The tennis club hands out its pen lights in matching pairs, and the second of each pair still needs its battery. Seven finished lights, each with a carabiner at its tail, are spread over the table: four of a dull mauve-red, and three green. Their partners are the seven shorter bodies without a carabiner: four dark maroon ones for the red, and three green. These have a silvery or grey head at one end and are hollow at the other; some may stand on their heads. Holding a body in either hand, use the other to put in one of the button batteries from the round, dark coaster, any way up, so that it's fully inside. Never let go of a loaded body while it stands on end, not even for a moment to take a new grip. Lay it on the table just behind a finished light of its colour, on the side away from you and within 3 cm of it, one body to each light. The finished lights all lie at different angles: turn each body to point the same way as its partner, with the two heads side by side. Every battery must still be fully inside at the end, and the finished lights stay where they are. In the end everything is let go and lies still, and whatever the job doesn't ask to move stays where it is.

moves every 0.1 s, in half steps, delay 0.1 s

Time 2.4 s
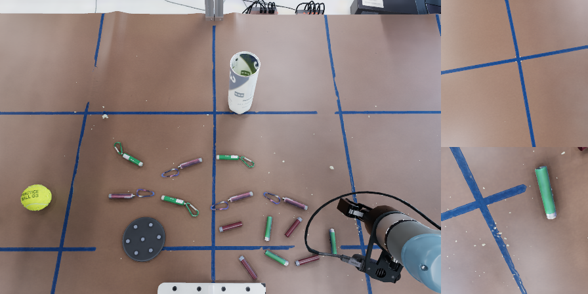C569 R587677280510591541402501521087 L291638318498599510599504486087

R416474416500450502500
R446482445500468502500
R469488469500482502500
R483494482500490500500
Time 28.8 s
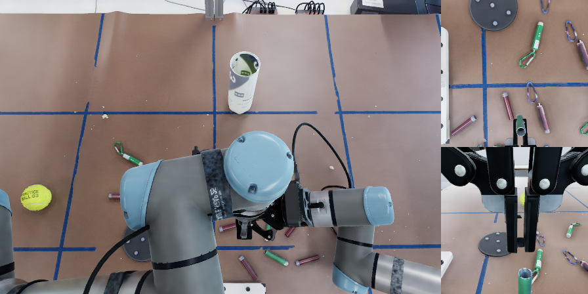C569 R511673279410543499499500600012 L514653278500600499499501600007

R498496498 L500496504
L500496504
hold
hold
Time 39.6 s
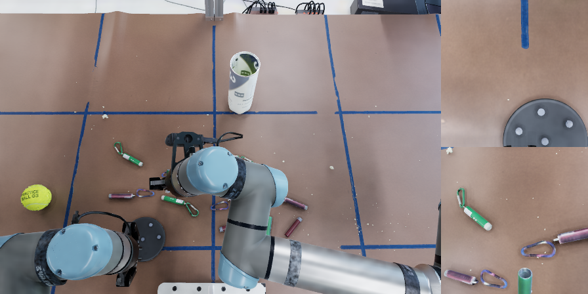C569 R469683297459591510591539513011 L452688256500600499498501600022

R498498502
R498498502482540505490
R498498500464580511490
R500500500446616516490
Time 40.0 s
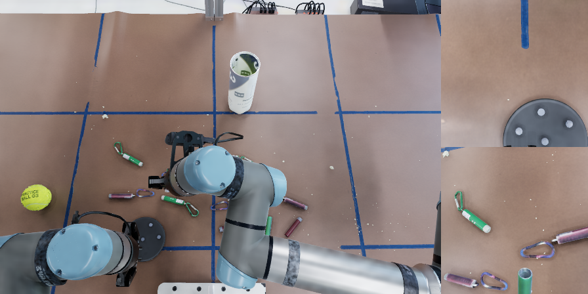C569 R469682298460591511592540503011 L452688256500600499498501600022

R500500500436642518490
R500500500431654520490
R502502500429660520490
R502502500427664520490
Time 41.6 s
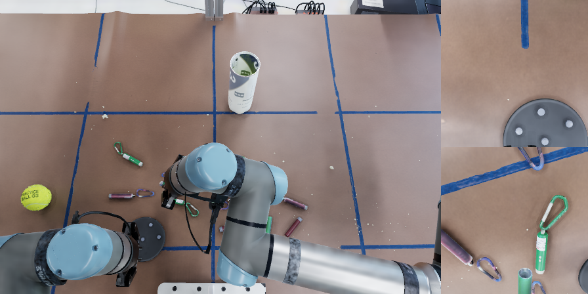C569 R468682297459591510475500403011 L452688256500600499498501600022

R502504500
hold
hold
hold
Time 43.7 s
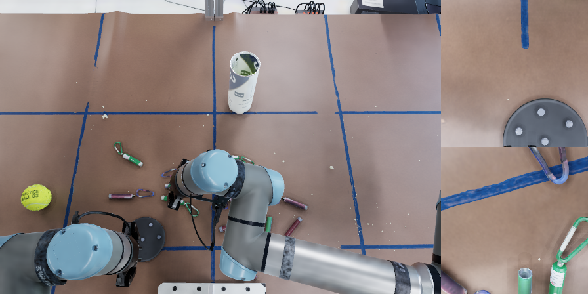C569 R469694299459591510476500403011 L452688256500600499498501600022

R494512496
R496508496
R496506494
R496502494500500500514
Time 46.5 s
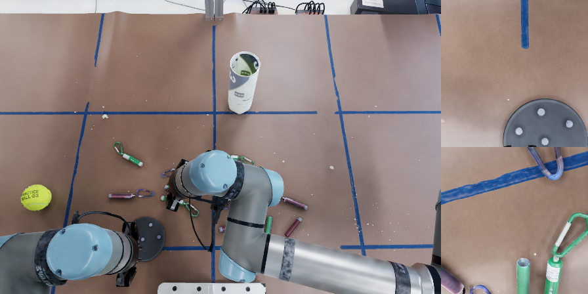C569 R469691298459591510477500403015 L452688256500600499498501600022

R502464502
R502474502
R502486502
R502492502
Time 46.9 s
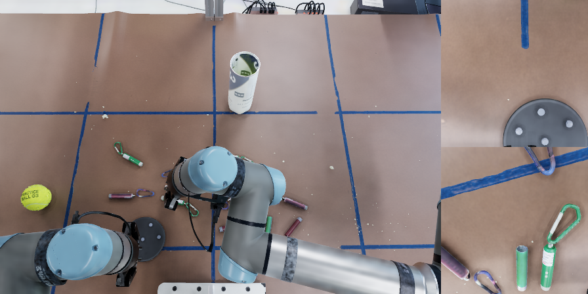C569 R469688298459591510477500403015 L452688256500600499498501600022

R500496502
R500498502
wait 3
R518506489500492498500
R563514460500476498500
R626520420500454496500
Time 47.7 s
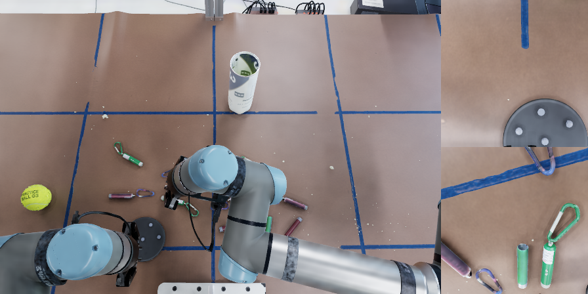C569 R469687298459591510478500403015 L452688256500600499498501600022

R685520381500432498500
R722508352498418500500
R681502375498432500500
R671488379498434502500
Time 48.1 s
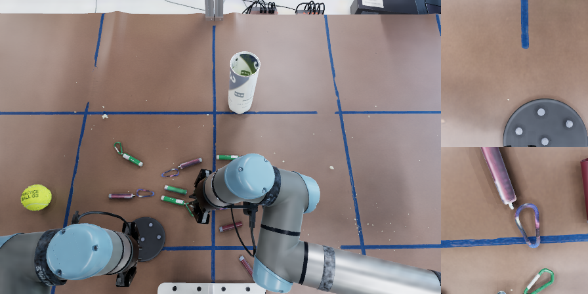C569 R492689284459591498506500400015 L452688256500600499498501600022

R633484404498448502500
R594486429500464502500
R559490454500476502500
R531494473500488502500
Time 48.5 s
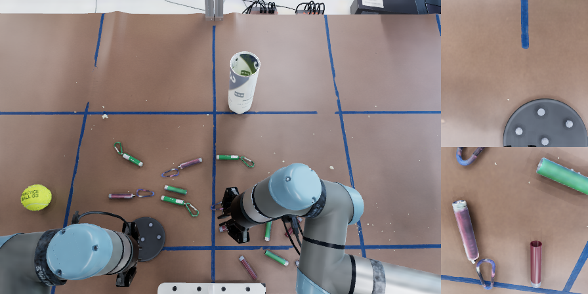C569 R507688274460591489525500403015 L452688256500600499498501600022

R514498484500494502500
R506498490
R502500492
R500500494
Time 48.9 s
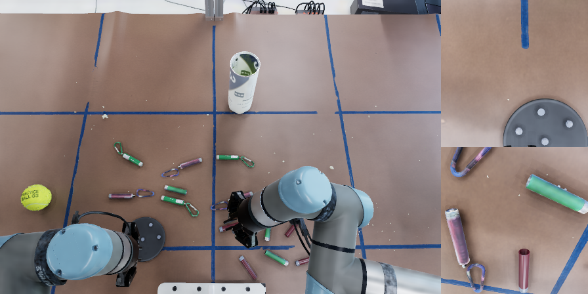C569 R509687273460591489527500404015 L452688256500600499498501600022

hold
hold
hold
hold
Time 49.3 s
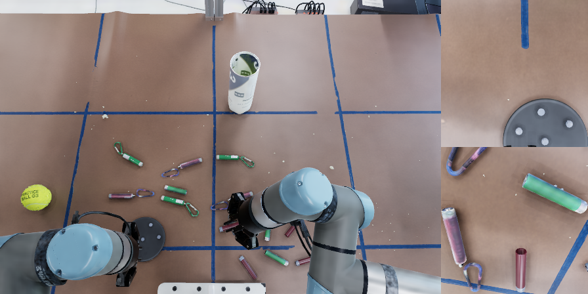C569 R509687272459591488528500404015 L452688256500600499498501600022

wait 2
R498510502500500500513 L494508500
R498520504500500500513 L486516500
R498530504500500500513 L482524501
R498536502500500500513 L480532499
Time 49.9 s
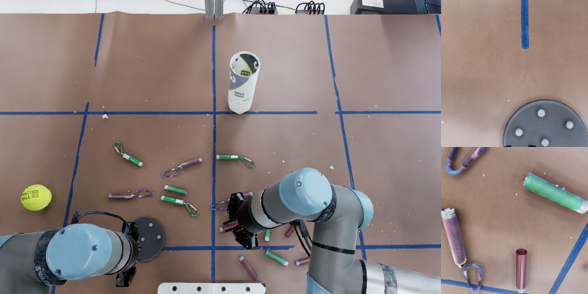C569 R508689272459591488528500404022 L451689256500600499498501600022

R498530502500500500506 L484526500
R500526500 L488524500
R500522500 L492520498
R500520500 L494520498
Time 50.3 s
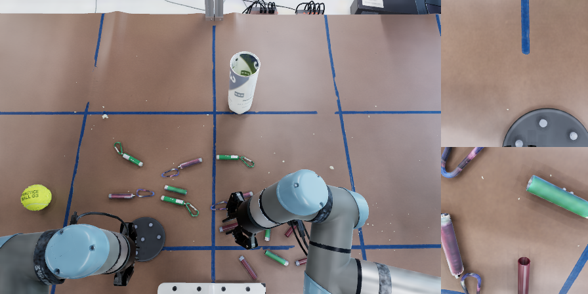C569 R508692272459591488528500404028 L449692256500600499498501600022

R500520500 L496520498
R500518500 L496518500
R500518500 L496518500
R500516498 L498516500
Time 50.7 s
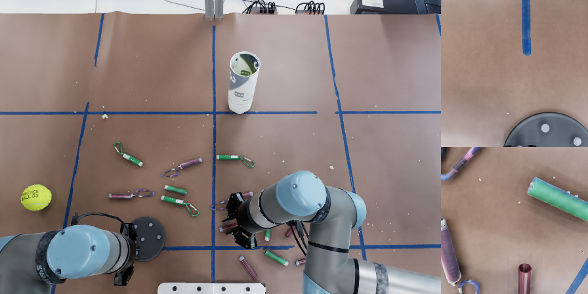C569 R508694273459591488528500404028 L449694256500600499498501600022

R500514498 L498516500
R500512498 L500512500
R500508500 L500510500
R500506500 L500506500
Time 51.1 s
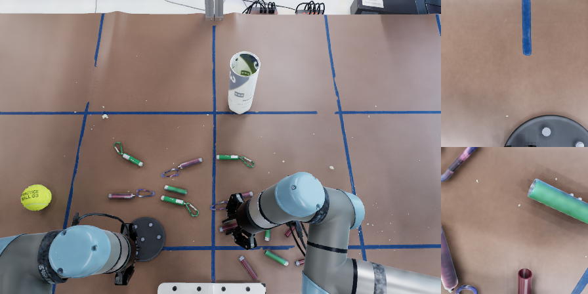C569 R508696272459591488528500404028 L449695256500600499498501600022

R500504500 L500504500
R500502500500500500471 L502502500500500500478
R500502500500500500471 L502502498500500500478
R500502500500500500471 L502502498500500500478
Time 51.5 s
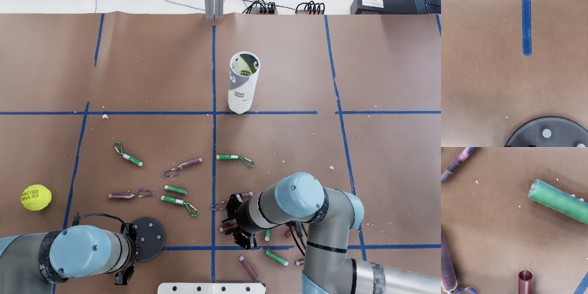C569 R508696272459591488528500404028 L449696256499600499498501600022

L500500498
R500500500500500500480 L500500500500500500487
R500500500500500498488 L500500500500500500492
R500500500500500498488 L500500500500500500492
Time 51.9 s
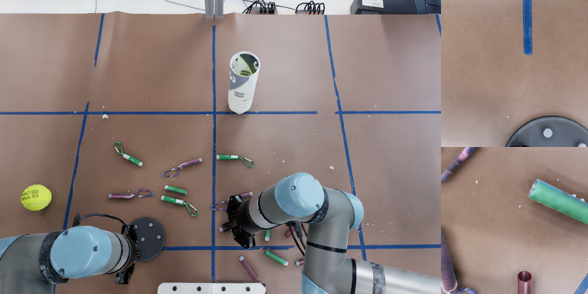C569 R508696272459591488528500404012 L449696256499600499498501600007

R500500500500500498488 L500500500500500500492
hold
hold
hold
hold
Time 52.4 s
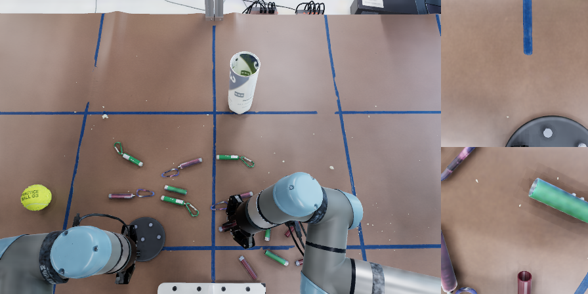C569 R508696272460591488528500404012 L449696256499600499498501600007

R502492500 L500492500
R502486500 L500486500
R502474500 L500474500
R502464500 L500464500
R500458500 L498456502
R500452502 L498452502
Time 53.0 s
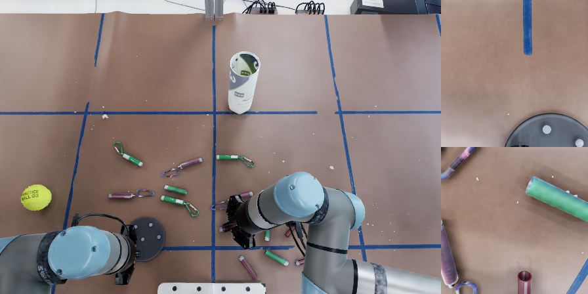C569 R508693272460591488528500404012 L449693255500600499498501600007

R500462502 L498462502
R500472504 L498474502
R502484504 L498484502
R502490504 L498492502
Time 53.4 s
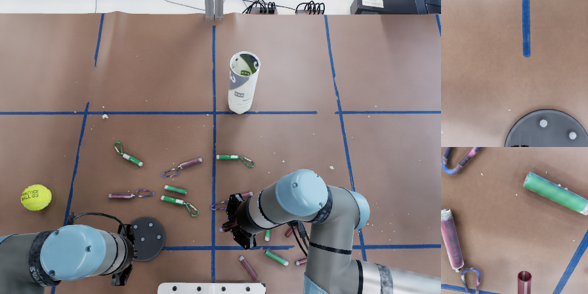C569 R508689272460591488528500404012 L449689255500600499498501600007

R502494504 L498496502
R500496504
R500498502
hold
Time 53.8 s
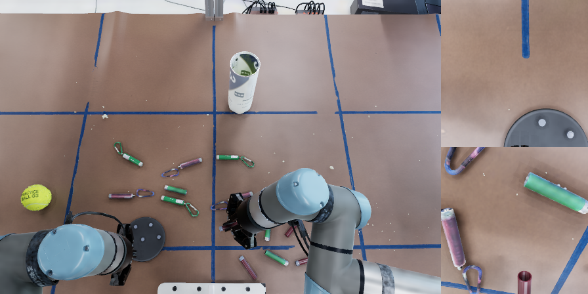C569 R508689272460591488528500404012 L449688256499600499498501600007

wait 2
R498500510502488494490 L496498510
R499498520504476488490 L493494520
R497498530507464482490 L489488530
R495498538509454478490 L487484536
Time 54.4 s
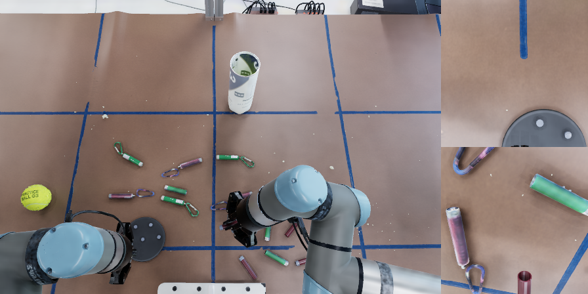C569 R508688274463592487533500406012 L448688257500600499498501600007

R495498542511450476490 L487480540
R495496542513448474490 L487478540
R493496542513446474490 L489476542
R493496542515446476490 L491474542
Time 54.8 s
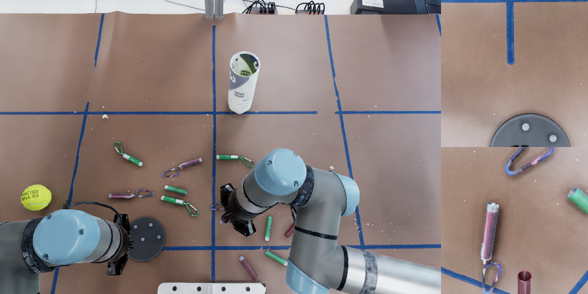C569 R508688278474595486550500413012 L447686261499600499498501600007

R491496542517444476490 L493474542
R489494542519444477490 L493474542
R489494542521444477490 L495474542
R487494540521446479490 L495474542
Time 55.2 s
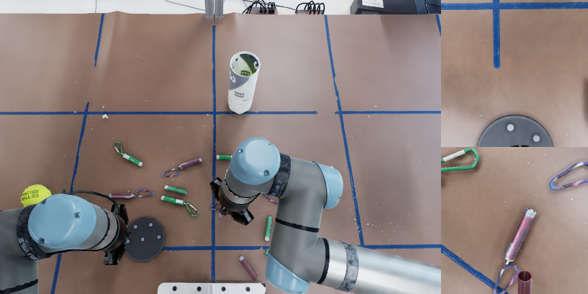C569 R507687283487598488568500427012 L445683266499600499498501600007

R485494538523446479490 L497474542
R483494536523444481490 L499472542
R481494535526444483490 L501472542
R481494535526444483490 L501472542
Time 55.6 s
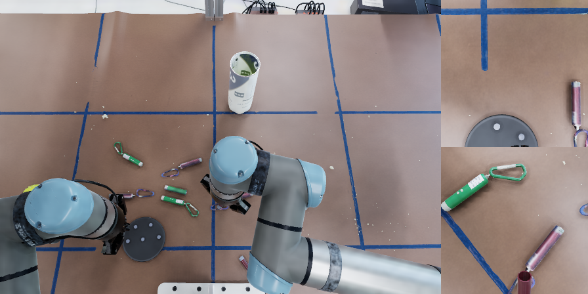C569 R505686289497600496583500444012 L445680271499600499498501600007

R479494533528444485490 L503472542
R479492531528444487490 L505470542
R477492529528444489490 L507470542
R475492529528444491490 L507472542
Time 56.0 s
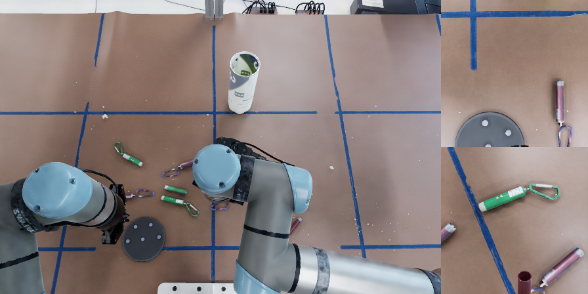C569 R503685294503600509595500468012 L445676277500600499498501600007

R473492527530444491490 L509472540
R471492527530446493490 L511472540
R469490525530446495490 L513472538
R467490523530446497490 L513470538
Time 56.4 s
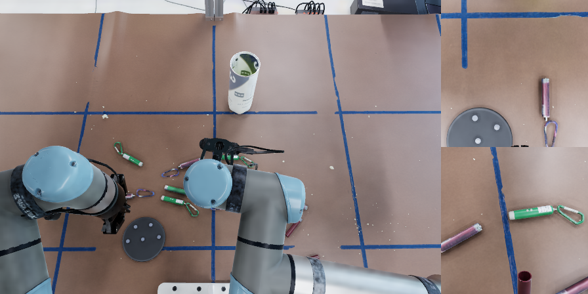C569 R500684297503598520599500488012 L446674281500600499498501600007

R465488521530444501490 L515470538
R467490519530444501490 L517470538
R465488519530444503490 L519470535
R464488517530444505490 L521470535
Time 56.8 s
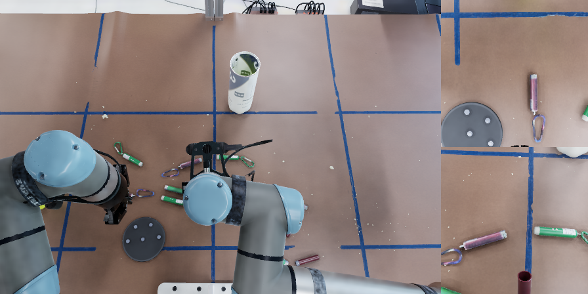C569 R496683300497595532599500511012 L448670286499600499498501600007

R464488515530444507490 L523470533
R462488513528444509490 L523470533
R462486511528444511490 L525470531
R462486509528446511490 L527470529
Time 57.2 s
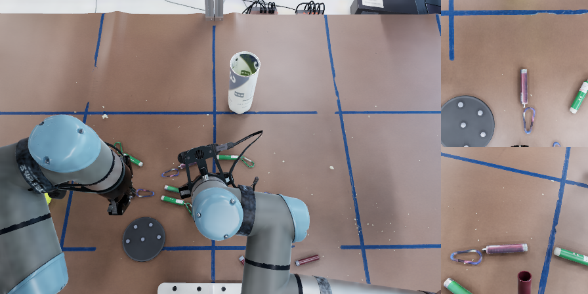C569 R491681303483589542593500536012 L450666290499600499498501600007

R462488509526446513490 L529470529
R462488507526446513490 L529470527
R462488505524446515490 L531470527
R460488503524444517490 L531470527
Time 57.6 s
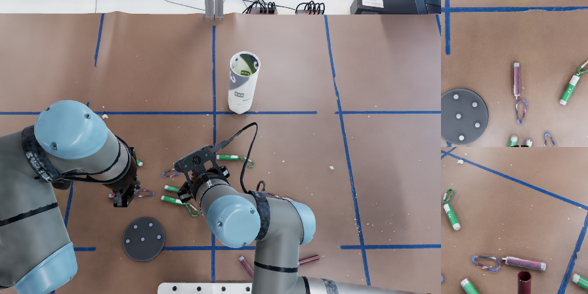C569 R486679304468583546583500556012 L454663294499600499498501600007

R460488503523444519490 L533470525
R462486503523444519490 L533470523
R462484503521446521490 L533470523
R462484501521446523490 L535470521
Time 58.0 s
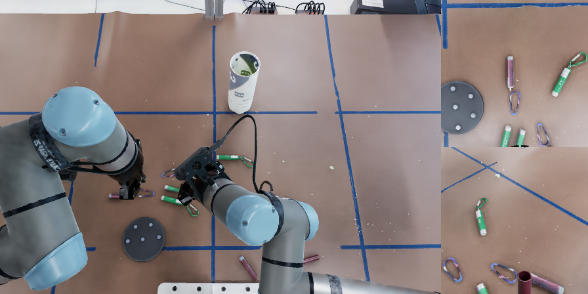C569 R481677305451575544567500574012 L458659297499600499498501600007

R462482499519446523490 L535470521
R462482499517446526490 L535470519
R472486499513458520490 L526476515
R474486499511460518490 L526476513
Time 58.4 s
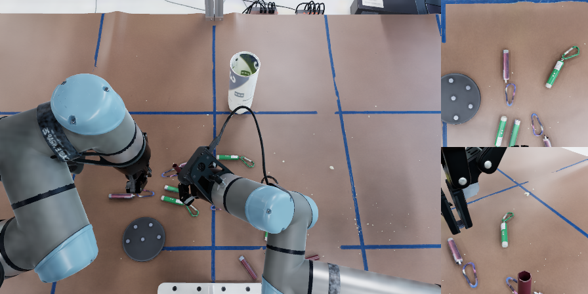C569 R477675305437567538551500586012 L461656299499600499498501600007

R474484497511464518490 L524478511
R474484497509466518490 L522480511
R472482497509462520490 L526478511
R468478497509456522490 L528474513
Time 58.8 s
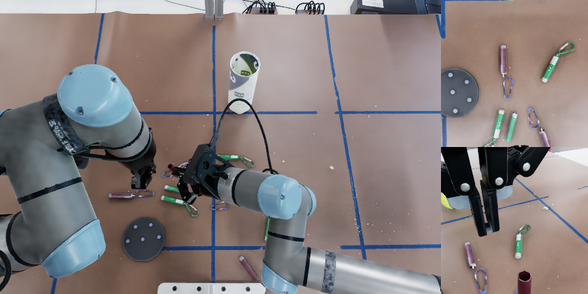C569 R474673304425560529535500593012 L464654301499600499498501600007

R468472495507452526490 L532470513
R468468495507448528490 L534468513
R474464493505448528490 L532464511
R478460495505448528490 L532462509
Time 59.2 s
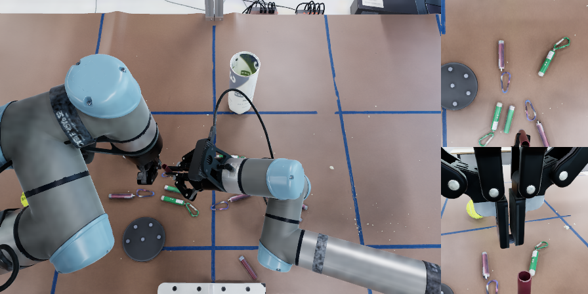C569 R470670304415551514516500599012 L468650302499600499498501600007

R486468494503460522490 L524470505
R492478496502472514490 L516478504
R496488498500484508490 L510488502
R498494500500492504490 L506494502
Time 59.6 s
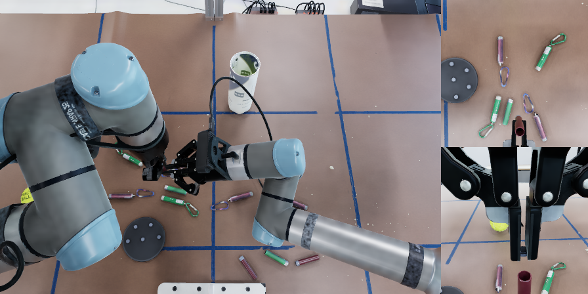C569 R468666303410543501501500600012 L470647303499600499498501600007

L502496500
hold
hold
hold
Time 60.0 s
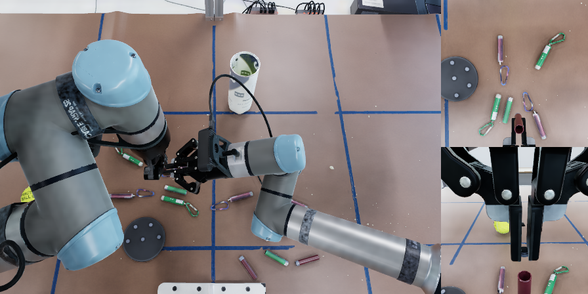C569 R468666303409542499498500600012 L471646303499600499498501600007

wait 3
L494508502
L490512502
L488514502
L486518502
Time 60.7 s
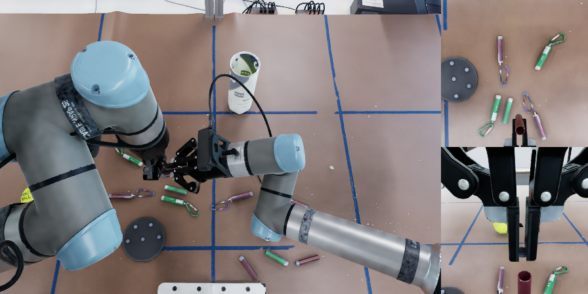C569 R468666304409542499499500600012 L470647303500600499498501600007

L486518502
L488520502
L490518502
L492518502
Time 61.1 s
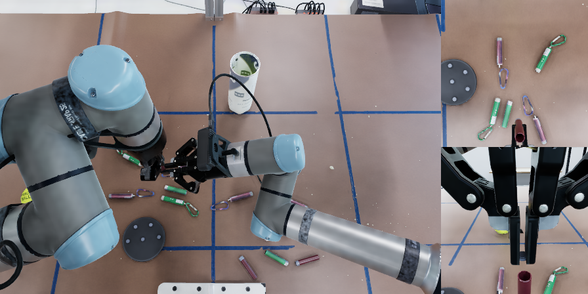C569 R468665304409542499499500600012 L469649303500600500498500600007

L494518502
L496516502
L496516500
L498514500
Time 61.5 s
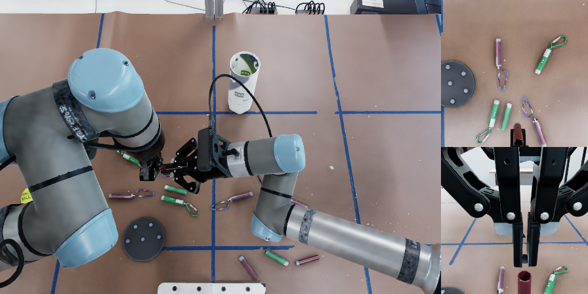C569 R468666303409542499499500600012 L468651303500600500498500600007

L498514500
L498512498
L500512498
L500512498
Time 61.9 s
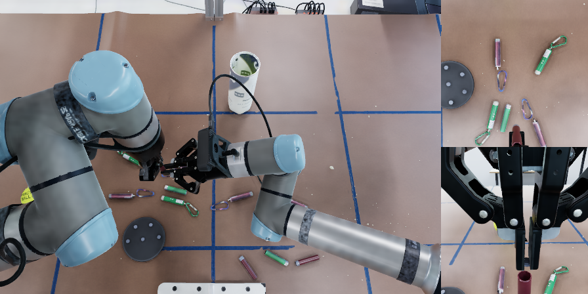C569 R468666303409542499499500600012 L468652304500600500498500600007

L500512498
L500512498
L500512498
L500512498
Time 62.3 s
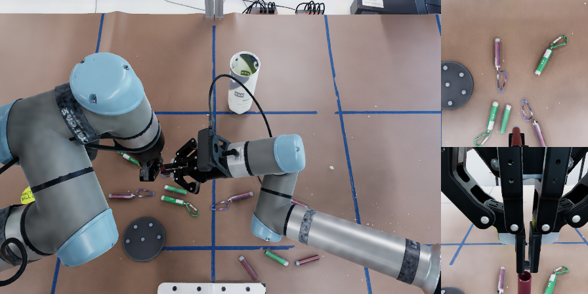C569 R468666303409542499499500600012 L467653304500600500498500600007

L500512498
L500512498
L500512498
L502510498
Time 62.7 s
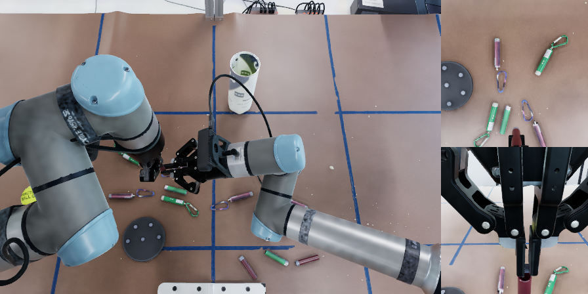C569 R468666303409542499499500600012 L467654304500600500498500600007

L502508498
L502506498
L502504498
L502504498
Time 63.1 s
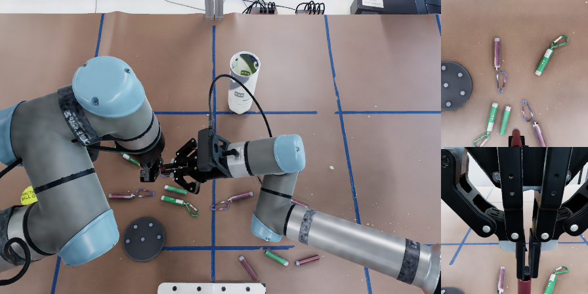C569 R468666303409542499499500600012 L467655304500600500498500600007

L502504498
hold
hold
hold
hold
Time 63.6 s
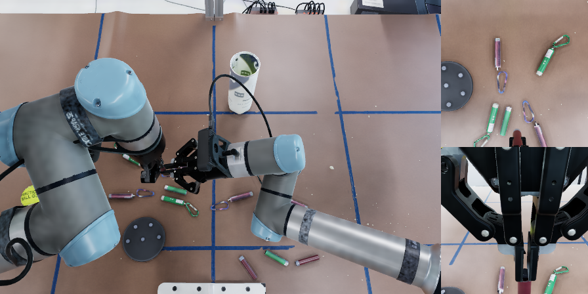C569 R468666303409542499499500600012 L468655303499600499498501600007

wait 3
L498498500502500500515
L498498500502500500515
L498486500500500500515
L498476498500500500515
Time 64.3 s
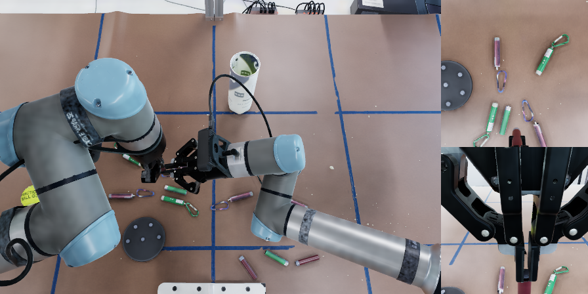C569 R468666303409542499499500600012 L468655304500600500498500600009

L498466498500500500510
L500456500
L500464502
L500474502
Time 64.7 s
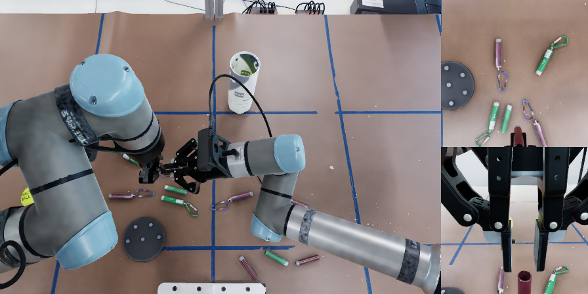C569 R468666303409542499499500600012 L468651303499600500498500600022

L498484502
L498490504
L498494504
L498496502
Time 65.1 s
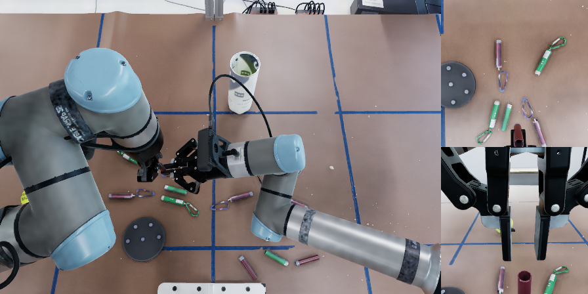C569 R468666303409542499499500600012 L468649303500600500498500600022

L500498502
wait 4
L480504495
L427504480
L357500458
